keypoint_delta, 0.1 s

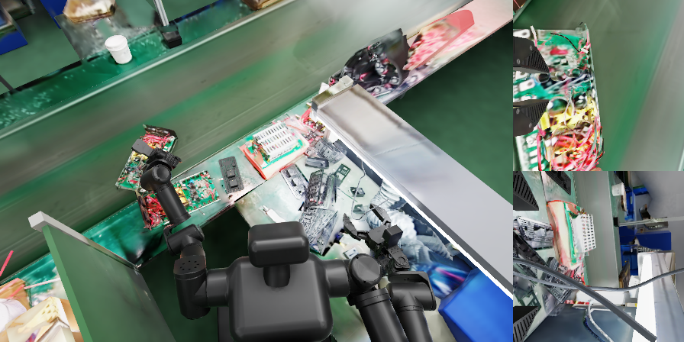R 344 1043 430, -35 26 90, 93 4 36, 108. L -532 1161 703, -59 76 27, 40 -2 92, 34. Camera 1278, -2 87 49, 100 2 0

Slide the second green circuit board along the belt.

L482513504496504487505504493
